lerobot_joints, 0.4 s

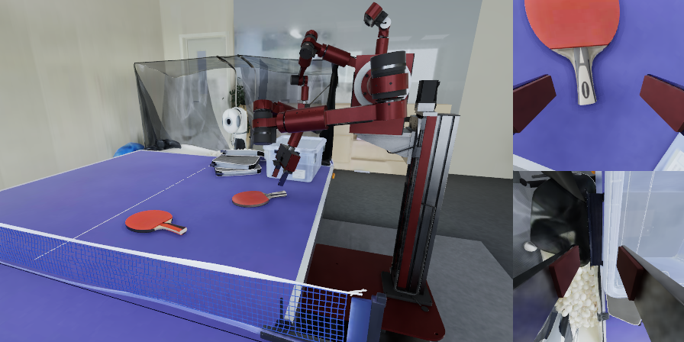R joints 21 104 -133 -98 72 -52 -65, 374 -547 241, 0 8 -100, 7 100 7, 41. L joints 9 97 19 -104 -61 89 -149, 378 67 83, 34 10 -94, 52 -85 10, 92. Camera 89 1238 482, 31 -91 -29, -95 -32 0
{"right_j1.pos": 20.7, "right_j2.pos": 104.2, "right_j3.pos": -133.1, "right_j4.pos": -98.0, "right_j5.pos": 72.4, "right_j6.pos": -52.4, "right_j7.pos": -65.4, "right_grip.pos": 44, "left_j1.pos": 9.2, "left_j2.pos": 96.8, "left_j3.pos": 18.9, "left_j4.pos": -104.0, "left_j5.pos": -60.8, "left_j6.pos": 89.0, "left_j7.pos": -148.8, "left_grip.pos": 100}

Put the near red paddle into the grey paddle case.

{"right_j1.pos": 20.7, "right_j2.pos": 104.2, "right_j3.pos": -133.1, "right_j4.pos": -98.0, "right_j5.pos": 72.4, "right_j6.pos": -52.4, "right_j7.pos": -65.4, "right_grip.pos": 44, "left_j1.pos": 17.4, "left_j2.pos": 100.0, "left_j3.pos": 11.8, "left_j4.pos": -98.9, "left_j5.pos": -62.3, "left_j6.pos": 99.7, "left_j7.pos": -149.0, "left_grip.pos": 100}
